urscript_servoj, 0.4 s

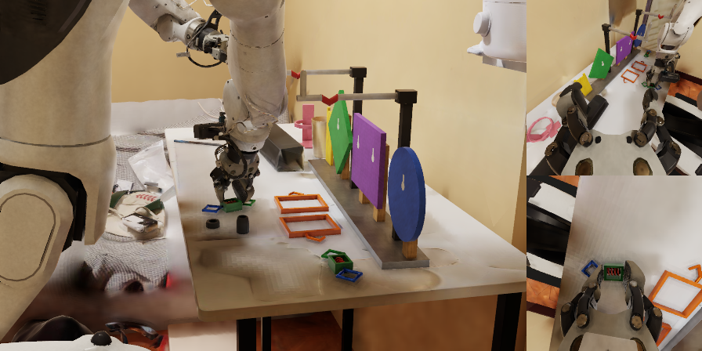R joints 1 -93 -46 -79 -19 -20 15, 270 113 25, -19 43 -88, 91 41 0, 36. L joints 6 12 29 -95 49 -40 49, 323 399 273, 61 -76 -23, -78 -63 2, 99. Camera 215 -1115 445, 10 95 -29, 99 -10 0
servoj([0.0238, -1.6258, -0.8031, -1.3788, -0.3402, -0.3488, 0.2702]) # right
rq_move(179) # right
servoj([0.0971, 0.2169, 0.5062, -1.6575, 0.8603, -0.7005, 0.8614]) # left
rq_move(46) # left

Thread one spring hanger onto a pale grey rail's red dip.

servoj([0.0560, -1.6118, -0.7918, -1.4173, -0.3247, -0.3475, 0.2862]) # right
rq_move(255) # right
rq_move(42) # left
